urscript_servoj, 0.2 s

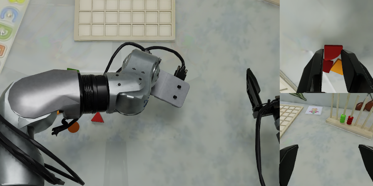R joints 5 -16 -24 -34 17 34 30, 275 -232 110, 93 19 -32, 20 -98 -1, 82. L joints -88 23 -91 4 -14 59 -56, 256 10 12, 0 0 -100, -93 36 0, 22. Camera 151 5 686, 13 1 -99, 3 -100 0
servoj([0.0910, -0.2829, -0.4220, -0.5850, 0.3015, 0.5927, 0.5198]) # right
rq_move(0) # right
servoj([-1.5378, 0.4039, -1.5805, 0.0671, -0.2515, 1.0335, -0.9779]) # left
rq_move(185) # left

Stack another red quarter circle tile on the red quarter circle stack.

servoj([-1.5769, 0.4299, -1.5703, 0.0120, -0.2593, 1.0538, -1.0076]) # left
rq_move(211) # left
